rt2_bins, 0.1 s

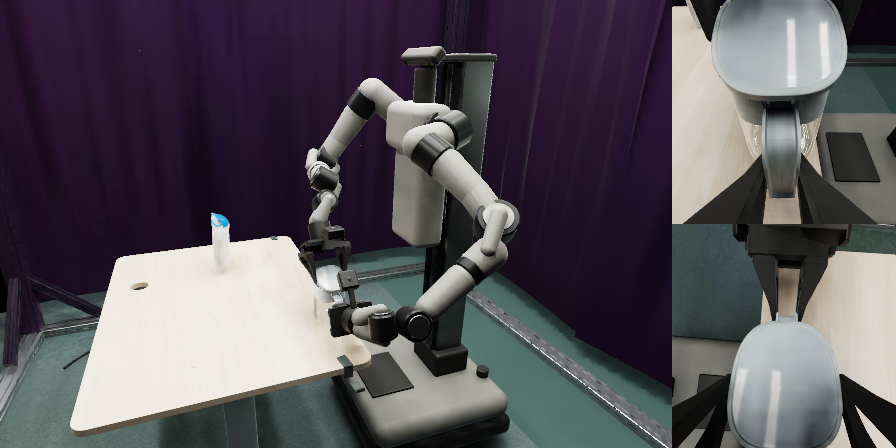R 370 183 126, -4 54 -84, 100 8 1, 76. L 367 246 56, 3 -94 -34, -100 -3 0, 20. Base. Camera 668 1098 614, -31 -89 -34, -95 33 0

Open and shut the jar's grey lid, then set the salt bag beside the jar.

0 128 127 126 129 128 128 46 128 128 128 128 128 128 255 128 128 128
